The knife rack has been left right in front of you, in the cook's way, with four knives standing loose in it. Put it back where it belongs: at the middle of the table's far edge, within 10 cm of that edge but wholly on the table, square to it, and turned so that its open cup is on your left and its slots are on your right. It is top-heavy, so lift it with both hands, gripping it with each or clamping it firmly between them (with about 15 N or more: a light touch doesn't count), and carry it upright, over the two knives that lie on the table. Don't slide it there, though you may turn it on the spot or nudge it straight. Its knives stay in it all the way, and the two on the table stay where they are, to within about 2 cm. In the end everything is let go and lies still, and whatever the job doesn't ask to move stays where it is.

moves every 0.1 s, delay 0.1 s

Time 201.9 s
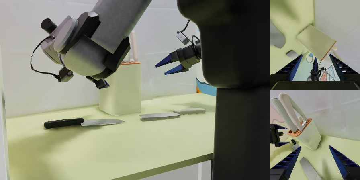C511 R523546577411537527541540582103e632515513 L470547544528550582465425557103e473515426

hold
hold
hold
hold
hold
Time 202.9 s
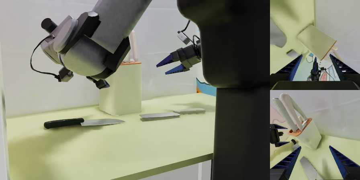C511 R524546576411537527541539582103e633515513 L470546543528550582465426557103e473515425

hold
hold
hold
hold
hold
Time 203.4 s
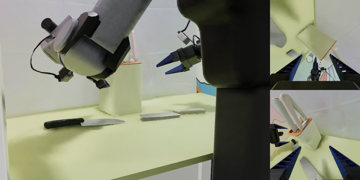C511 R524546576411537527541539582103e633515513 L470546543528550582465426557103e473515425

done
